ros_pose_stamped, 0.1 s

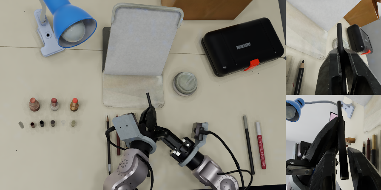R 299 -24 87, 65 76 -1, 15 -14 -98, 17. L 344 -3 95, 89 -33 -31, 4 -62 78, 9. Camera 142 206 874, 29 -23 -93, -2 -97 23
right_pose: {position: {x: 0.2985, y: -0.0239, z: 0.0873}, orientation: {x: -0.689, y: 0.172, z: -0.310, w: 0.632}}
right_gripper: {position: 0.0169}
left_pose: {position: {x: 0.3437, y: -0.0030, z: 0.0949}, orientation: {x: 0.771, y: 0.246, z: 0.464, w: 0.361}}
left_gripper: {position: 0.0088}

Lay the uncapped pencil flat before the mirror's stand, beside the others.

right_pose: {position: {x: 0.3004, y: -0.0432, z: 0.0897}, orientation: {x: -0.694, y: 0.170, z: -0.316, w: 0.624}}
right_gripper: {position: 0.0165}
left_pose: {position: {x: 0.3438, y: -0.0031, z: 0.0951}, orientation: {x: 0.771, y: 0.246, z: 0.464, w: 0.361}}
left_gripper: {position: 0.0000}
